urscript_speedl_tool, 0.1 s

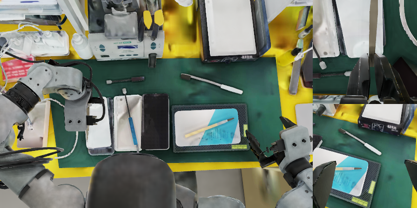R 273 671 30, -30 59 75, 94 4 35, 82. L -157 783 98, 3 99 -15, -100 3 2, 7. Camera 854, 3 99 12, 100 -3 0

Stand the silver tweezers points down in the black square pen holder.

speedl(in_tool([0.000, 0.000, 0.000, 0.00, 0.00, 0.00]), a=5) # right
rq_move(0) # right
speedl(in_tool([-0.045, 0.004, -0.108, 0.13, -0.68, 0.18]), a=5) # left
rq_move(255) # left
